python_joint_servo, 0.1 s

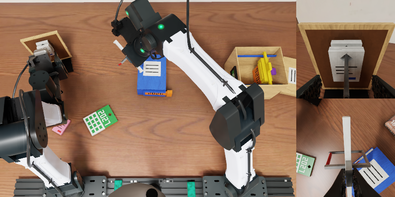R joints 36 119 113 -57 -12 -10, 397 75 195, 24 41 -88, 76 -64 -9, 8. L joints 12 106 28 67 -3 -1, 421 366 129, 94 29 -20, 29 -96 0, 58. Camera 3 20 883, 34 0 -94, 0 -100 0
right.servo_j([0.631, 2.073, 1.979, -0.997, -0.203, -0.182])
right.gripper.move(0.008)
left.servo_j([0.217, 1.843, 0.484, 1.168, -0.052, -0.022])
left.gripper.move(0.058)

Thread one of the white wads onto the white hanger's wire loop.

right.gripper.move(0.000)
left.servo_j([0.219, 1.864, 0.510, 1.154, -0.056, -0.023])
